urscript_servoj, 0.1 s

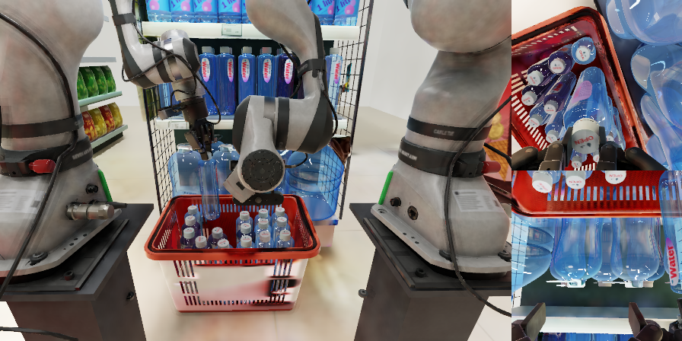R joints 36 43 34 -149 -115 87 -5, 301 -25 448, 94 0 -35, 0 100 0, 89. L joints -7 16 -18 -150 -32 164 -64, 369 132 454, -9 -21 -97, 94 -35 -1, 30. Camera -424 -3 735, 92 -2 -39, -2 -100 1
servoj([0.6360, 0.7506, 0.5930, -2.5937, -2.0110, 1.5221, -0.0872]) # right
rq_move(0) # right
servoj([-0.1226, 0.2850, -0.3198, -2.6174, -0.5555, 2.8584, -1.1128]) # left
rq_move(169) # left

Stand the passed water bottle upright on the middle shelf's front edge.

servoj([-0.1629, -0.0605, -0.3166, -2.6923, -0.4840, 2.6211, -1.3541]) # left
rq_move(255) # left
